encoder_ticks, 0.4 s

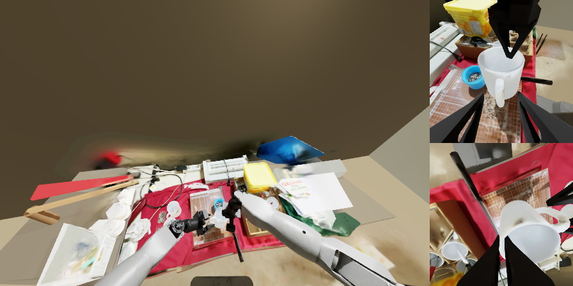R joints -22 -29 59 92 57 30 73, 417 -21 205, -6 15 -99, 16 98 14, 8. L joints -4 40 -39 -93 13 3 30, 397 79 198, 32 -79 -53, -93 -38 0, 55. Torso joints -36. Base. Camera 154 59 1031, 74 0 -67, 0 -100 0
1801,1718,2722,3098,2692,2389,2881,8,2000,2503,1604,990,2196,2077,2386,55,-36,0,0,2048

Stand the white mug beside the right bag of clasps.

1801,1718,2722,3098,2692,2389,2881,0,2004,2496,1602,995,2193,2077,2385,57,-36,0,0,2048
